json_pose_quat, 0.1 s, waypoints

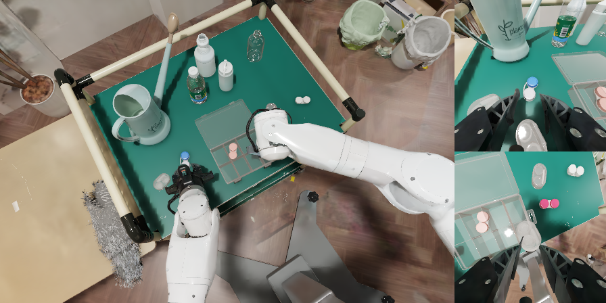R 542 -71 101, 4 -18 -98, -39 -91 15, 38. L 637 193 52, 70 -12 -71, -16 -99 0, 38. Camera 390 166 940, 25 -13 -96, -49 -87 -1
{"right": {"position": [0.542, -0.071, 0.101], "rotation": [0.086, 0.976, -0.195, 0.040], "gripper": 0.038}, "left": {"position": [0.637, 0.193, 0.052], "rotation": [0.033, 0.921, -0.075, 0.381], "gripper": 0.038}}

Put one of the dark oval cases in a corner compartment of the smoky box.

{"right": {"position": [0.546, -0.055, 0.100], "rotation": [0.098, 0.973, -0.206, 0.021], "gripper": 0.000}, "left": {"position": [0.635, 0.196, 0.046]}}
